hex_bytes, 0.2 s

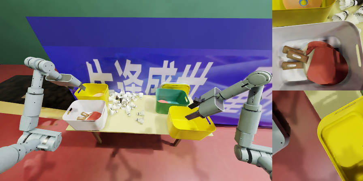R 328 460 345, -34 91 22, 55 1 84, 88. L -432 435 542, 5 86 51, 99 0 -11, 88. Base. Head 0 40. Camera 868, 0 64 76, 100 -1 0

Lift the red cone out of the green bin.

8008008008008008000308008008008008008000118787D0812800800
